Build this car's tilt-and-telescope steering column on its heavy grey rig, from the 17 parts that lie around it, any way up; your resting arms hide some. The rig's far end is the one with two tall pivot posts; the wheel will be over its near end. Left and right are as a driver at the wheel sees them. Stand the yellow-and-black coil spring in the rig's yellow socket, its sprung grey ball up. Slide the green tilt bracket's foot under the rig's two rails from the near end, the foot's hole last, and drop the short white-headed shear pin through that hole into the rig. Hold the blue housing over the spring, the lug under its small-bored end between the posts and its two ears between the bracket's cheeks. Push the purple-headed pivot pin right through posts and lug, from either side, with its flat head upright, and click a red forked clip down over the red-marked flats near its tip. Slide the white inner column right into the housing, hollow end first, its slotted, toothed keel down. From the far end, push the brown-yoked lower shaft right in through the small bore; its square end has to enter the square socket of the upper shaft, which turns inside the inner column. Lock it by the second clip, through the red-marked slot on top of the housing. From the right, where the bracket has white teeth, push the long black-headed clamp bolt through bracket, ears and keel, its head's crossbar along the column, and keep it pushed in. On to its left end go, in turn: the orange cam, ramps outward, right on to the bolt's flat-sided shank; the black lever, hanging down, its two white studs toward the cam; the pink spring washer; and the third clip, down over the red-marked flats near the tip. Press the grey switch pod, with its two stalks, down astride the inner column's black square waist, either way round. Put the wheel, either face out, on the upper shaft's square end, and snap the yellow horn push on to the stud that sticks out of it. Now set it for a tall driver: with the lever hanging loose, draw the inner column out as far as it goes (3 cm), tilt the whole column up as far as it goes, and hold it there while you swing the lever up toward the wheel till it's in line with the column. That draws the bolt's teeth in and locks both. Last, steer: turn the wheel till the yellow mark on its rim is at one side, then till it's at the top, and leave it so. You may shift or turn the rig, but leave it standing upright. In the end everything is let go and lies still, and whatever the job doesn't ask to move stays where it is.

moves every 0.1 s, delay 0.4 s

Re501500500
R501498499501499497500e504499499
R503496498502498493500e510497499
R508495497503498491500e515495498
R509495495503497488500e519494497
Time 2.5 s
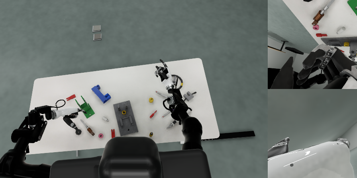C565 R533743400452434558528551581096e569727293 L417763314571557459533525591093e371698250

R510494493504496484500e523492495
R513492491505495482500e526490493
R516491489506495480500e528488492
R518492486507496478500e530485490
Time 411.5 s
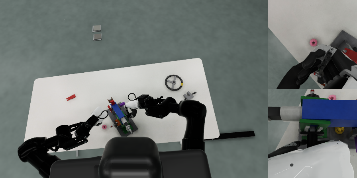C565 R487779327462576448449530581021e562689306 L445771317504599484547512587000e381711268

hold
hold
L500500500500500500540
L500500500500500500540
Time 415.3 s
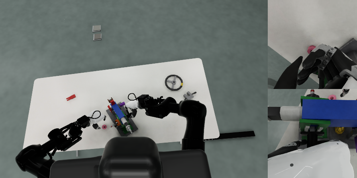C565 R487779327462576448449530581021e562689306 L443792317529593476545509589052e378717259

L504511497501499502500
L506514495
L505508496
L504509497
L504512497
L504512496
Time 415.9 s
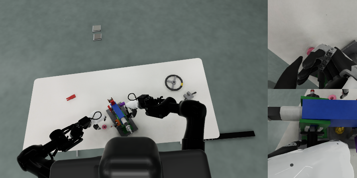C565 R487779327462576448449530581021e562689306 L444795316528593478544508589052e378718259

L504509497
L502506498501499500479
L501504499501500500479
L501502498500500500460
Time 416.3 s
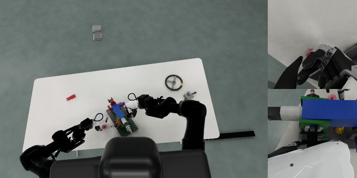C565 R487779327462576448449530581021e562689306 L445799315528593477544509589052e380721259

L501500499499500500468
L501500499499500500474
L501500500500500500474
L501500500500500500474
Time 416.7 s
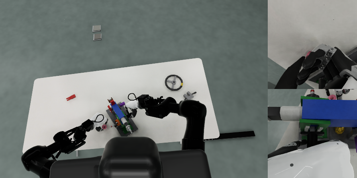C565 R487779327462576448449530581021e562689306 L445801315528594479543508590031e380722259

hold
hold
L500485500
L500470500
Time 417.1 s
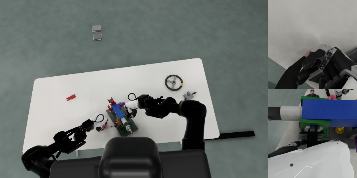C565 R487779327462576448449530581021e562689306 L446801315528593478543508590031e380721259

L498455502
L497448502
L496445503
L496445503
L497445503
L497446503
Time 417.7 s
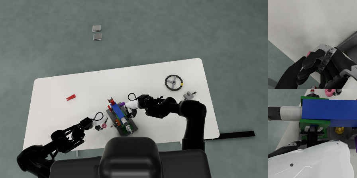C565 R487779327462576448449530581021e562689306 L447784314529593477543509590031e377715259

L497468503
L497490503
hold
hold
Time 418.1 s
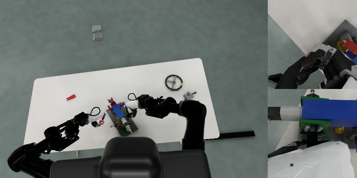C565 R487779327462576448449530581021e562689306 L446762314529593476543510590031e375707259

hold
L503503495498500498490e499500498
L516509481491501490490e499504495
L532515462483500480490e498510491
L544515448476498472490e498514486
L551507441470495465490e498516482
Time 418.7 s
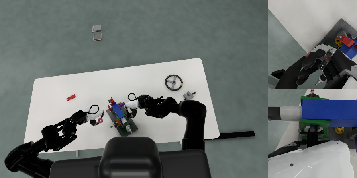C565 R487779327462576448449530581021e562689306 L446760314529593477543509590031e374705258

L552492446468489459490e498517477
L545480460468483457490e498517473
L530474478469476457490e499516469
L512477499470469461490e499513467
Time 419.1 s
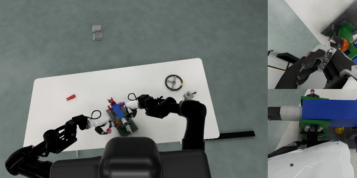C565 R487779327462576448449530581021e562689306 L464763294562562452547519586031e374709253

L493489513472464467490e500509467
L476504520476462475490e501506468
L464519519478463484490e502503469
L459528512481466491490e502501472
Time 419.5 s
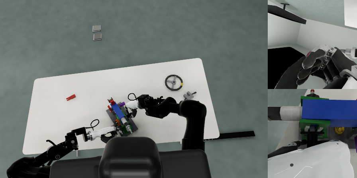C565 R487779327462576448449530581021e562689306 L478751286594490467534532588031e373715243

L461531503484471495490e502499477
L468528498488479498490e502498483
L481518497493488500490e501499490
L493507497497496501490e500499496
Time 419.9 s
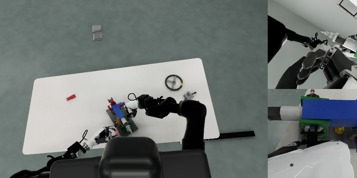C565 R487779327462576448449530581021e562689306 L465755295589462527497554584031e373717232

L499501499
hold
hold
hold
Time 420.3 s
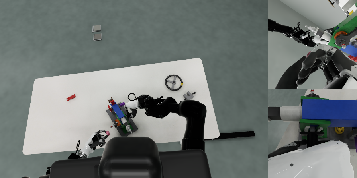C565 R487779327462576448449530581021e562689306 L456763295581466548482563575031e374717226

L495510506499496500490e503507499
L487532517495490501490e509522500
L483548525493486502490e514532502
L488539521495488501490e513528503
L498516510498495499490e507515502
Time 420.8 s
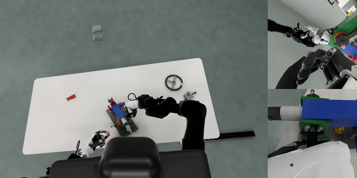C565 R487779327462576448449530581021e562689306 L455764295580467550480564574031e375719226

L502502503
hold
hold
hold
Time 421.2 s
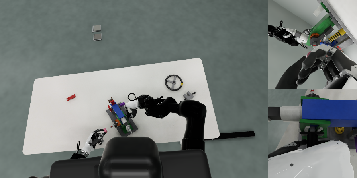C565 R487779327462576448449530581021e562689306 L450779303572473564468569565031e378726227

L502499502
L503499503501499499490
L503500503
L503500502501499498490
L502500502e506507491
L503500502e507507490
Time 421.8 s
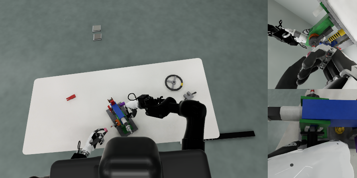C565 R487779327462576448449530581021e562689306 L451779303572472564469569565031e379728226

L505503498
L504501500
L503500502
L503500502
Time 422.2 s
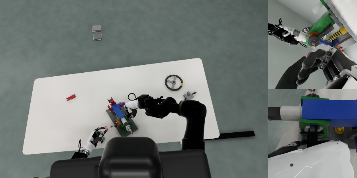C565 R487779327462576448449530581021e562689306 L452779305571470564469568566031e380730225

L504499502
L504499503
L504499503e505506496
L504500502e506506495
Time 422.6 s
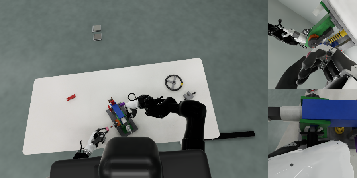C565 R487779327462576448449530581021e562689306 L453779305571470564469569566031e381731224

L505502499
L503501500
hold
L501500501
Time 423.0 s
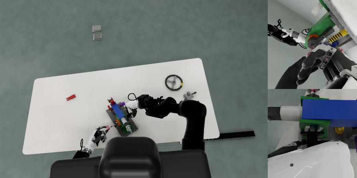C565 R487779327462576448449530581021e562689306 L454779306571470564469568566031e382732224

L502500501
L503500501
L503500501
L502500501
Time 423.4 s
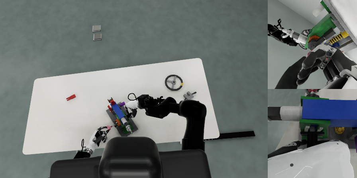C565 R487779327462576448449530581021e562689306 L455779306571470564469569566031e383733224

L502500501
L502500501
L502500501
L502500501
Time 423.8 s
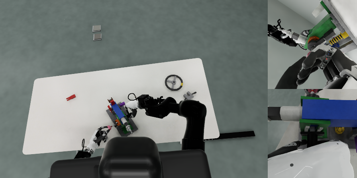C565 R487779327462576448449530581021e562689306 L456779307571470564469569566031e384734224

L503500502
L503500502
L502500501
L502500501
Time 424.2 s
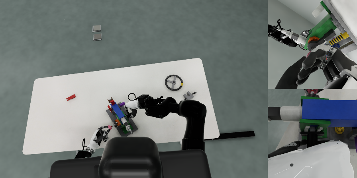C565 R487779327462576448449530581021e562689306 L456779307571470564469569566031e384734224

L502500501
L502500501
L502500501
L502500501
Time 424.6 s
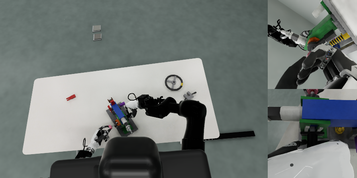C565 R487779327462576448449530581021e562689306 L457779308571470564469569566031e384735224

L502500502
L502500502
L502500501
L503500502e504504497
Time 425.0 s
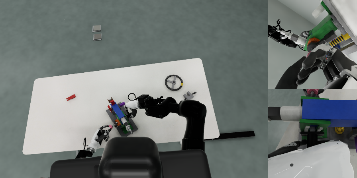C565 R487779327462576448449530581021e562689306 L458779308571470564469569566031e385736225

L504500502e505505497
L503500502
L503500502
L503500502
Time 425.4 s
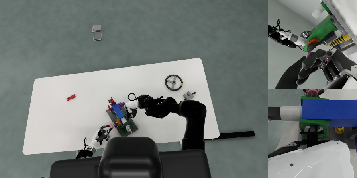C565 R487779327462576448449530581021e562689306 L459779309571470564469569566031e385737225

L503500502
L504500502
L503500502
L502500502
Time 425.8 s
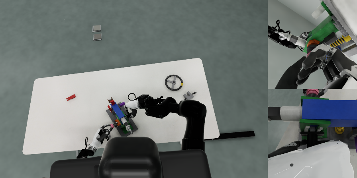C565 R487779327462576448449530581021e562689306 L460779309571470564469569566031e387738225

L502500501
L502500501
L502500501
L502500501
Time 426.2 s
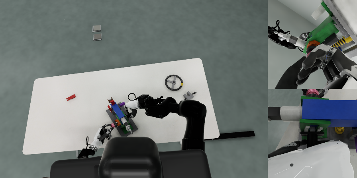C565 R487779327462576448449530581021e562689306 L461779310571470564469569566031e387739225

L502500501
L502500501e504503497
Le504503496
L500500500
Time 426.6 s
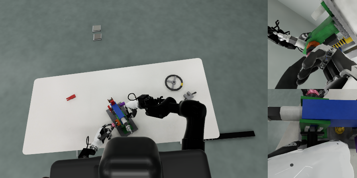C565 R487779327462576448449530581021e562689306 L462779310571470564469569566031e388739225

hold
hold
hold
L500500500500500500529
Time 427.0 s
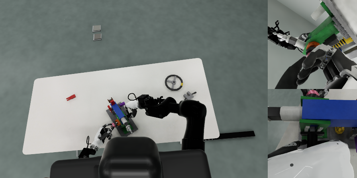C565 R487779327462576448449530581021e562689306 L462779311571470564469569566031e388740225

L500500500500500500529
L500500500500500500519
L500500500500500500505
hold
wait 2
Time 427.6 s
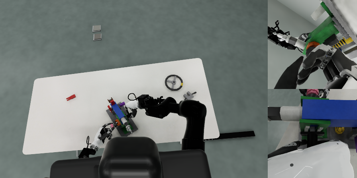C565 R487779327462576448449530581021e562689306 L462779311571470564469569566049e388740224

L491489502
L482479504
L481468503500500501496
L484460501
L491475499
L497495498
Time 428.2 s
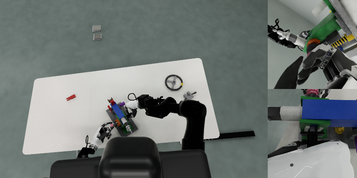C565 R487779327462576448449530581021e562689306 L459774312570469564469569566049e386737224

L499502499
hold
hold
hold
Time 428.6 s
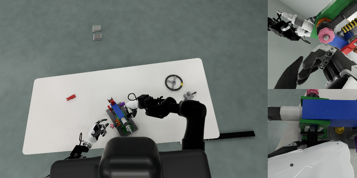C565 R487779327462576448449530581021e562689306 L455764313571470564469568566049e381730224

L500501501501501501500e500500501
L500502504503503503500e500501504
L500503510506505506500e501503508
L500504516509506509500e501506512
L500506521511508513500e502508516
L499510524511510516500e503508519
